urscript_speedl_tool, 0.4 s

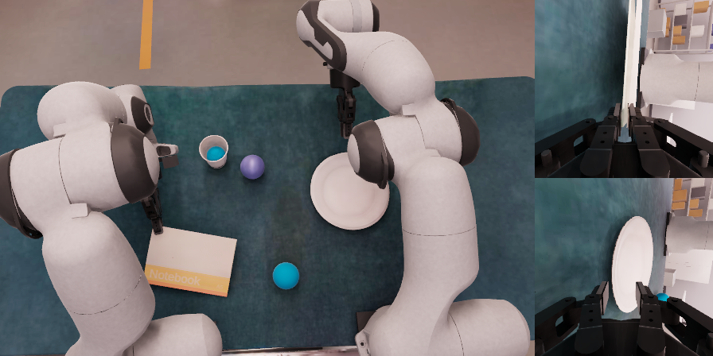R 200 1092 488, 6 50 -87, 3 -87 -50, 32. L -262 1093 241, 21 40 -89, 8 -92 -39, 8. Camera 1151, 0 95 31, 100 0 0

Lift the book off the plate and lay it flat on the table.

speedl(in_tool([0.000, 0.000, 0.000, 0.00, 0.00, 0.00]), a=5) # right
rq_move(160) # right
speedl(in_tool([-0.001, -0.026, 0.014, 0.11, 0.00, 0.01]), a=5) # left
rq_move(255) # left
